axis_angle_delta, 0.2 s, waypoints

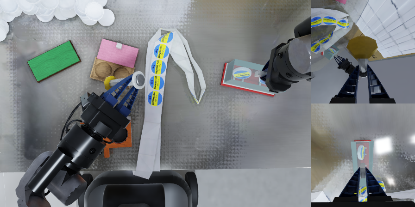R 439 -365 106, -1 -3 -100, -98 22 0, 14. L 402 -1 211, 79 -61 -7, 50 57 66, 20. Camera 315 -28 839, 6 -4 -100, -1 -100 4

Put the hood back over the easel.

right position: -0.1 -0.1 -0.2; gripper: 3.6
left position: 0.0 0.0 0.0; rotation: -0.56 0.56 0.61 0.1; gripper: 0.0
